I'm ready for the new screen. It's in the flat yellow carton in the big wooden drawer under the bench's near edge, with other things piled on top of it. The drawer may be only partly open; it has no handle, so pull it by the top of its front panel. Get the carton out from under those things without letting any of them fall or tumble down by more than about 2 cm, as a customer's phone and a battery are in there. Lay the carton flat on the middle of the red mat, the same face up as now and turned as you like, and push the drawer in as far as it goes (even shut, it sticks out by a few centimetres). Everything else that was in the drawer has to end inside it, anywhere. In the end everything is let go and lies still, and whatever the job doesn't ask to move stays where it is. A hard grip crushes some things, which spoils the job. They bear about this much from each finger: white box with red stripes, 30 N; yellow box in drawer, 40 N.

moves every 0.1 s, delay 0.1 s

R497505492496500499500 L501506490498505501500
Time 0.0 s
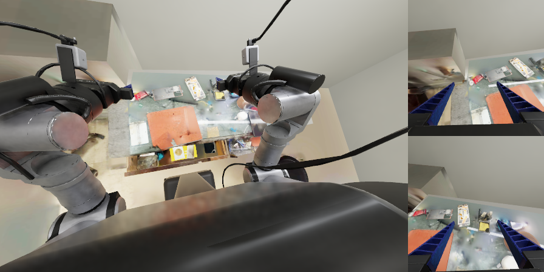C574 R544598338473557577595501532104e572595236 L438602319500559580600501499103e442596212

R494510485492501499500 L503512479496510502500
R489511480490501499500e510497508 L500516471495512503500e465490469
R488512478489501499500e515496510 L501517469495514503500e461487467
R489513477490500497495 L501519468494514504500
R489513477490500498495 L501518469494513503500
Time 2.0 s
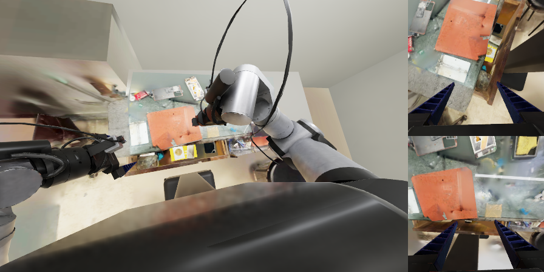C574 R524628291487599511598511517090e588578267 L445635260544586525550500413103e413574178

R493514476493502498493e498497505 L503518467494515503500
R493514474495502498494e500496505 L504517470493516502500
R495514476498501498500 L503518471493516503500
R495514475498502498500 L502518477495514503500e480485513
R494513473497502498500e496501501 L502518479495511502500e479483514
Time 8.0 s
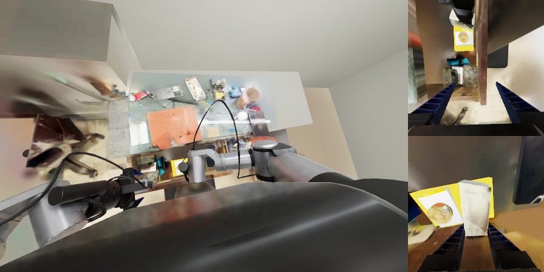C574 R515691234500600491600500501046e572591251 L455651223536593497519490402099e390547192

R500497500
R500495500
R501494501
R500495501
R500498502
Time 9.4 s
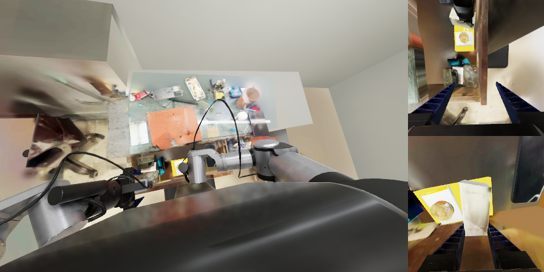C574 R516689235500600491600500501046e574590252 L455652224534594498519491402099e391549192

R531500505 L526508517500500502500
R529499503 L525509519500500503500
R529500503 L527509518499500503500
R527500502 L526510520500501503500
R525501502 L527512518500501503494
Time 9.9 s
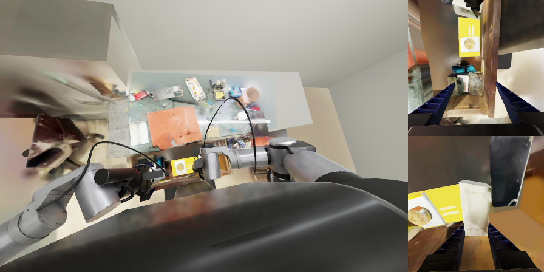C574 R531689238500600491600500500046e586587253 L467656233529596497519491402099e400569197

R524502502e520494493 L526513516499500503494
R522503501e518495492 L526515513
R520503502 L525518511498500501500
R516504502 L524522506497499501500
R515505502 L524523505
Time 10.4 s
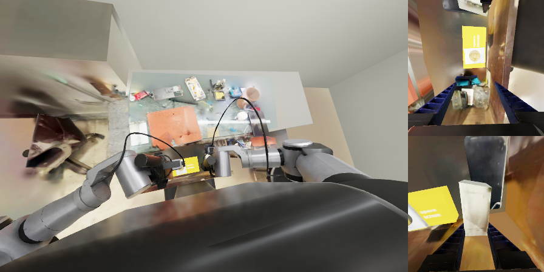C574 R542690239500600491600500501046e595583251 L479663240525597495520490402094e412583206

R510508500 L523524502498499500500
R508511500 L524524501497498499500
R503507498 L513515500
R501506497 L509514500
R500506498 L511518501499500500500
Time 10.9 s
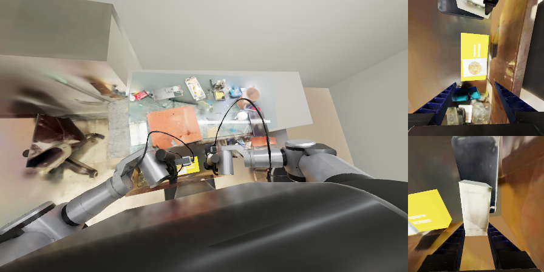C574 R546693240500600491600500501046e597582251 L490674242526596493523487404094e424590210

R501506498 L512518500
R500504498 L506510500
R500502497 L504509500499500500505
R500502498 L504510501499501499505
R500502498 L504510500
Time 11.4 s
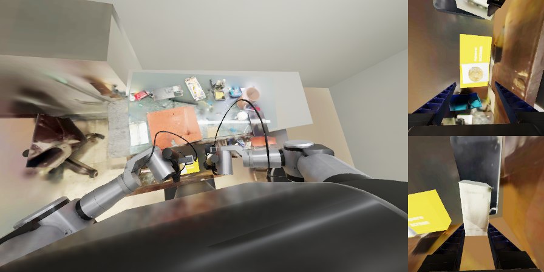C574 R546695240500600491600500501046e596583251 L493680242526596491523485404096e429592211

R500502498 L503509499
R500502498 L504507499
R500502498 L503506500
R500501498 L503506500
R500501497 L502506500
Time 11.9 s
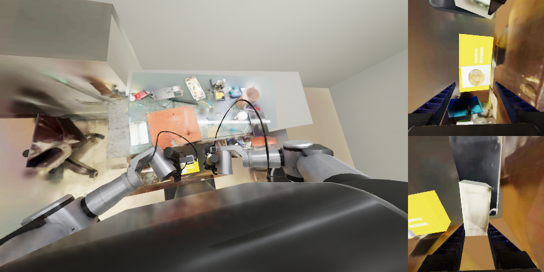C574 R546696240500600491600500501046e596583250 L494684243526596491522484404098e430593212

R500501498 L502505499
R500501498 L502503499
R500501498 L502501499
R500501498 L502500499
R500501498 L502500499
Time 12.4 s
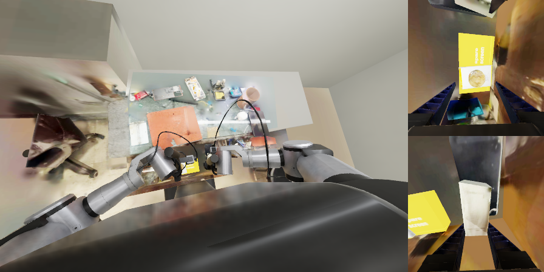C574 R546696240500600491600500501046e596583250 L495686243526596491522484404098e431593213

R500501498 L502500499
R500501498 L502500499
R500501498
R500501498
R500501498
R500501498
R500501498500499500514 L501504500499500500500
R500500498500499500512 L502508499498499500500
R500496497499499500509 L501509499498499500505
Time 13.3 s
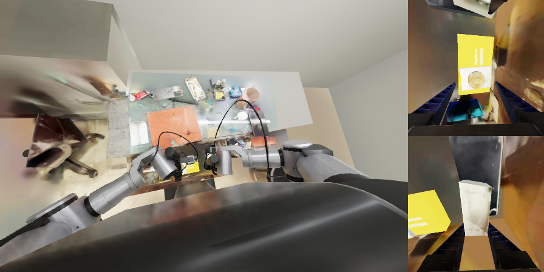C574 R546696240500600491600500501052e596583250 L495687242526596490522484404098e432593213

R500492499 L501508499498500499505
R500491500 L501508500
R500491501 L500509501
R500490502 L500509501
R500490502 L499508500
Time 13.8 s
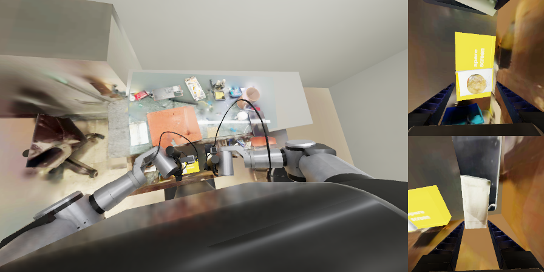C574 R547692239500599490600500502057e597582251 L496691242527595488522482404102e434594214

R499490502 L499508500
R499490502 L500509500
R499490502 L500507501501500500500
R500490501 L499506501502499501500
R500490501 L498502504506499502500
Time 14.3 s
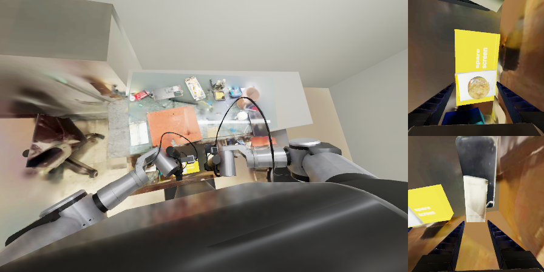C574 R546687239500600490600500502057e599580252 L496695243527596489522483404102e436594214

R500490502 L498498505509499502500
R499490502 L498496505510499502496
R500490502 L497497504509499503500
R500490501e505498497 L499498501505500501482
R500490501e505498497 L500499499501500500482
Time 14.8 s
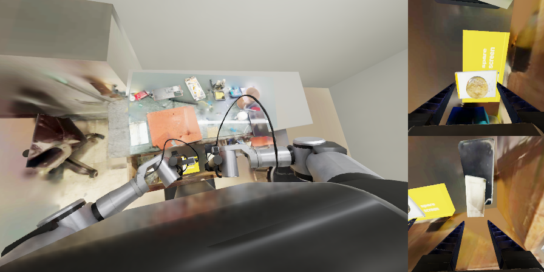C574 R546683239500600490600500502057e601579252 L495694246523597504524498403100e435595209

R499490500 L498500500500500500482
R500490501 L498500500500500500491
R500494501 L498500500500500500491
R500495502501499500500 L499499500500499500491
R500494503501497500500
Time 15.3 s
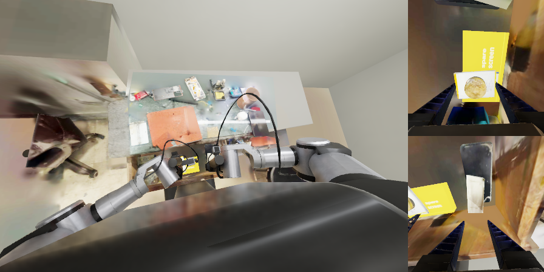C574 R546678239500600490600500502057e603578252 L495694246524597505524500403094e435594208

R500494503501497500500 L499499500
R500493503501493500500 L498496500
R500492504501488500500 L499493500
R499495504501493500500 L500495500
R500498502 L500498501
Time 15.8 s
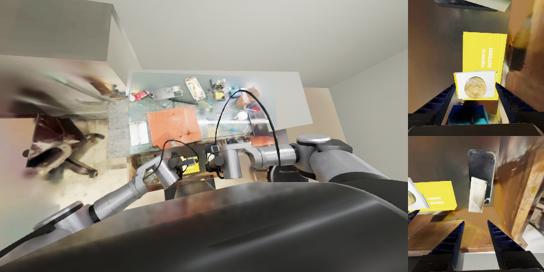C574 R546675240501600492599500514057e603577254 L496692245524597505524499403094e434594207

hold
hold
R498497503501492500500 L495489499500501501490
R495494507503484501500 L492479498
R491493509504482502500 L487475498
R492493508504482502500 L481475496500501500490
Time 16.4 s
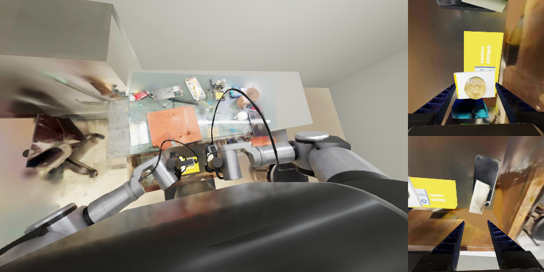C574 R545674242501600494597500525057e601576256 L493688245523597505523500403094e431593207

R491493508504482502500 L472484495
R491493508504482502500 L469492495500501499490
R489494507504482503507 L467497494
R488495506504482503507 L468497495501501500490
R486497504503482504508 L471498495
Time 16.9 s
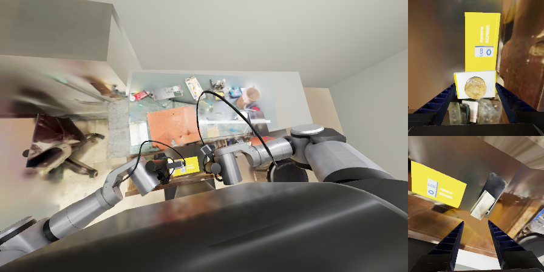C574 R540671246498600502581501558061e598576262 L477681242523597504521500402094e417586203

R486498504502482505500e497500503 L471498495
R485498503502482505506e497500502 L474498495
R483498502502483505500 L475498495500501500490
R481498502502482505507 L478498496
R482499503503482505505 L479498497
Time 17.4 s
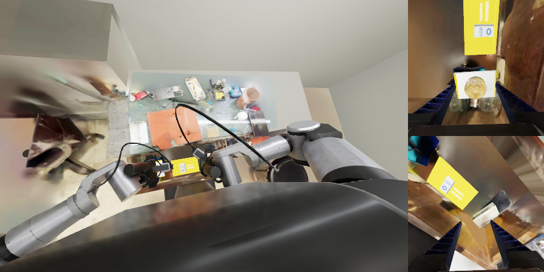C574 R532669248488599503557504582072e595575265 L463680240523597504520500402094e407578200

R483500503503482505506 L482499497
R484500502502482505500 L483499497
R484501502502482505507 L485499497
R485502501502483505505 L486499497500501500490
R483504499500483505505e494501503 L489499498
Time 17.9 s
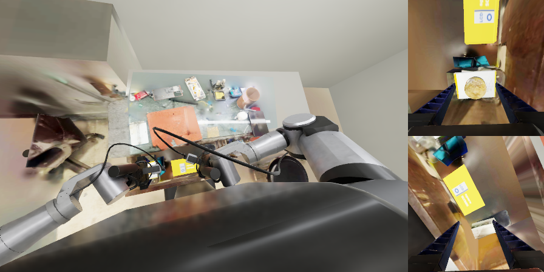C574 R523670248478598501527505596082e591574270 L454679238523597504519500402093e402572199

R480506498498483504500e490501504 L489500499
R478509497496484504505 L492500499
R478511498496483505500 L494500499
R482512498496483505505 L497500499
R484513497496483504500e484501505
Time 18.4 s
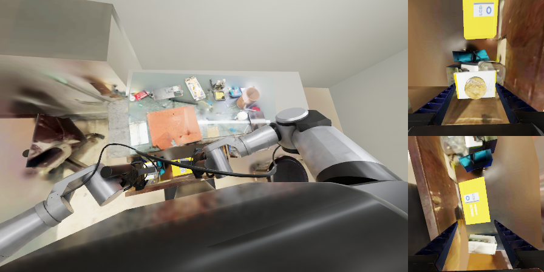C574 R513674245471595487493512599089e584574273 L450679237523597504518500402093e400569199

R487518499497490502500e486509496
R489520499
R493517498498500500500
R495514498498500500512
R498513500500500499512
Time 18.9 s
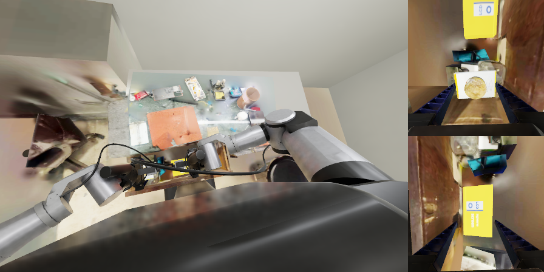C574 R507682244470593478481517597094e578577273 L450679237523597504519500402093e400569198

R499511499500500499506e499509490
R499509498e501508490
R499507499
R499506500
R499506499
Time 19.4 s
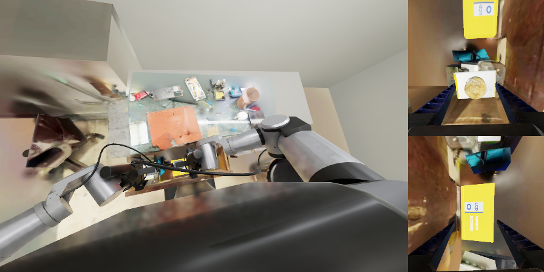C574 R506687243470593478481517597103e576580270 L450679237523597504519500402093e400569198

R499506499
R499505499
R500503499
hold
hold
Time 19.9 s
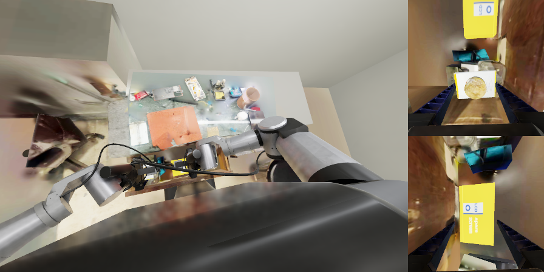C574 R506689243470593478481517597103e575581269 L450679237523597504519500402093e400569198

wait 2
R500503500499499500500
R500505499
R500506501499499500500
R500504500
R500504502
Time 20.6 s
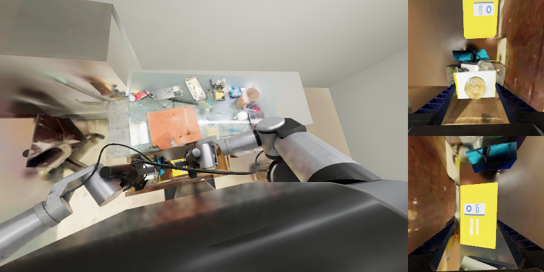C574 R506691242470592476480519596103e573581268 L450679237523597504519500402093e400569198

R499505500500499500500e500504494
R500506500499498500500e500505493
R500504500
R500504501
R499504499
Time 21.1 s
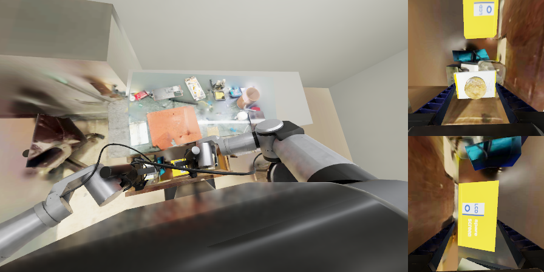C574 R506693243471592474478519596103e573583267 L450679237523597504519500402093e400569198

R500506498
R500504499
R501504499
R500505499
R501506499
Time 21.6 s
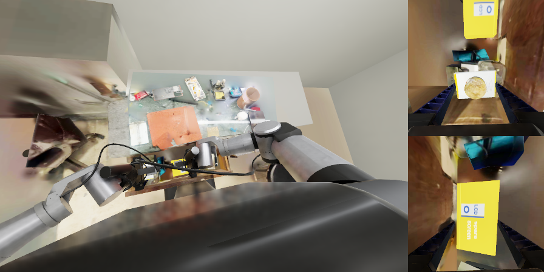C574 R505695242471592475478519596103e572584266 L450679237523597504519500402093e400569198

R501504499
R500504500
R499505501501500500500
R500506502502501500500e502505492
R500504503504502501500e507506489
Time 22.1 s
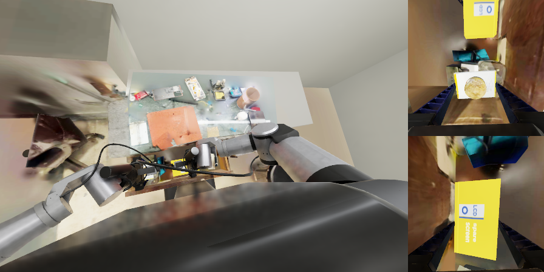C574 R505698242471592476478518596103e571585264 L450679237523597504519500402093e400569198

R499501505506502502500
R499500506507502502500
R500500503504501501500
R500500503504501501500
R499500507507502501500
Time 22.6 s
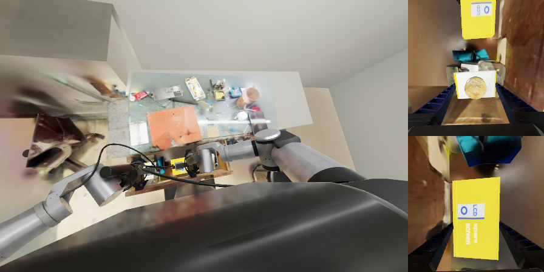C574 R505699245468594486480508598103e574587259 L450679237523597504519500402093e400569198

R499500504506502501500
R499500502503501501494
R501500501501501500494
R501500501500501500488
R500499501500500500488
